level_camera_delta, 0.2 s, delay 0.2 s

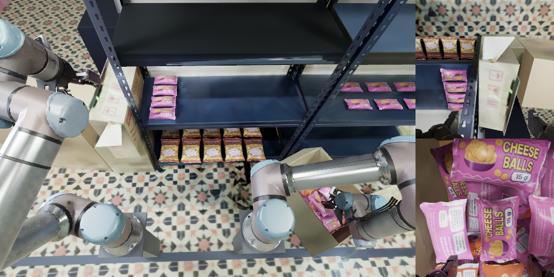R 702 1229 368, -18 92 35, -90 -1 -45, 87. L -384 514 511, -2 87 50, -100 1 -5, 88. Camera 1507, 2 85 53, 100 -2 0

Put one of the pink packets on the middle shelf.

R485543493503496500500
